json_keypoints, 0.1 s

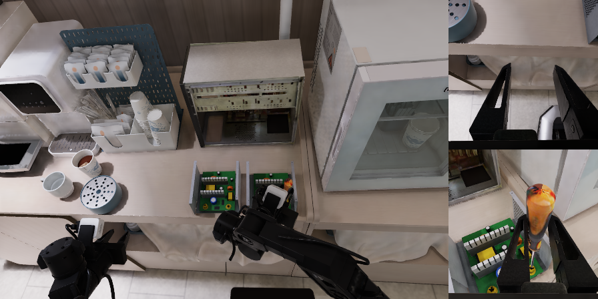R 338 -62 161, 85 -48 -22, -50 -87 0, 20. L 224 358 168, 82 -2 -58, -3 -100 0, 38. Camera 0 6 845, 56 12 -82, 4 -99 -12
{"right": {"points": [235.9, -4.0, 187.8, 347.5, -44.7, 161.3, 327.6, -79.4, 161.1]}, "left": {"points": [126.0, 360.5, 237.7, 223.0, 328.7, 168.3, 224.8, 386.4, 168.4]}}

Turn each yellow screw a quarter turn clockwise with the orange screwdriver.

{"right": {"points": [237.3, -5.7, 194.8, 343.7, -55.4, 168.2, 333.6, -72.7, 167.9]}, "left": {"points": [126.2, 360.6, 237.6, 223.1, 328.4, 168.1, 225.0, 386.9, 168.2]}}
